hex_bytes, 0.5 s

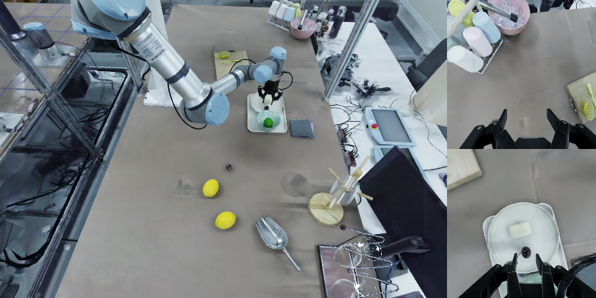R 256 937 987, 0 100 0, 95 0 -31, 46. L 218 778 1875, 7 99 -13, -28 -11 -95, 88. Camera 1005, 0 82 57, 100 0 0

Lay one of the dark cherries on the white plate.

7FD80665C8008008007A4800800800800800800000
